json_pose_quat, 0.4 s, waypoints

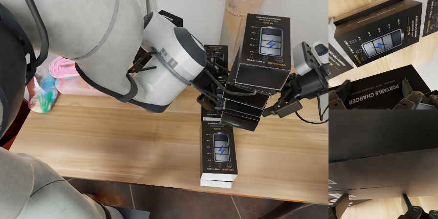R 387 -132 208, -5 70 -71, 95 -19 -24, 88. L 419 -25 209, 16 -61 -78, 92 -18 33, 88. Camera -47 51 780, 55 15 -82, 16 -98 -8
{"right": {"position": [0.387, -0.132, 0.208], "rotation": [0.318, -0.742, -0.553, -0.205], "gripper": 0.088}, "left": {"position": [0.419, -0.025, 0.209], "rotation": [0.309, 0.760, 0.559, -0.122], "gripper": 0.088}}

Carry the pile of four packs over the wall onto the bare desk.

{"right": {"position": [0.455, -0.203, 0.202], "rotation": [0.337, -0.736, -0.553, -0.195]}, "left": {"position": [0.477, -0.173, 0.214], "rotation": [0.308, 0.767, 0.546, -0.133]}}
